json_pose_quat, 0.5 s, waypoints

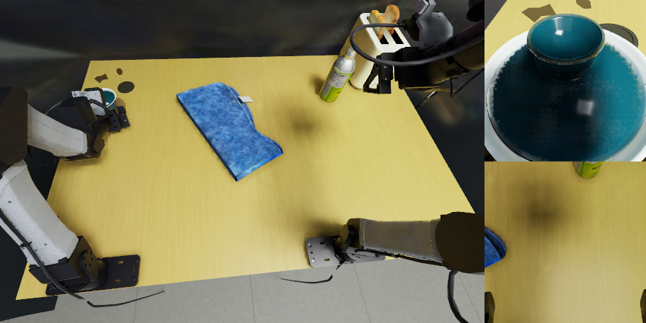R 278 -356 306, 46 1 -89, 1 -100 0, 98. L 490 365 12, 87 12 -48, 13 -99 0, 95. Camera -33 -9 617, 45 -9 -89, -9 -99 5
{"right": {"position": [0.278, -0.356, 0.306], "rotation": [0.003, -0.971, -0.002, -0.237], "gripper": 0.098}, "left": {"position": [0.490, 0.365, 0.012], "rotation": [0.035, -0.858, -0.057, -0.510], "gripper": 0.095}}

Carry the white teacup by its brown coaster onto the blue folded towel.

{"left": {"position": [0.487, 0.365, 0.004], "rotation": [0.033, -0.869, -0.055, -0.490], "gripper": 0.084}}
